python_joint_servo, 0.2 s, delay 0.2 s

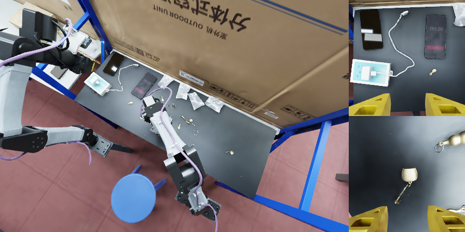R joints 55 124 97 -69 3 -30, 227 2 51, -2 -12 -99, 100 -8 -1, 30. L joints 12 77 99 -83 7 12, 275 350 322, 49 -2 -87, -3 -100 0, 25. Camera 108 -114 847, 25 12 -96, 47 -88 1
right.servo_j([0.968, 2.162, 1.695, -1.212, 0.057, -0.520])
right.gripper.move(0.030)
left.servo_j([0.208, 1.336, 1.722, -1.455, 0.116, 0.214])
left.gripper.move(0.025)

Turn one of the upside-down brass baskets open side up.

right.servo_j([0.972, 2.189, 1.710, -1.186, 0.050, -0.536])
left.gripper.move(0.026)
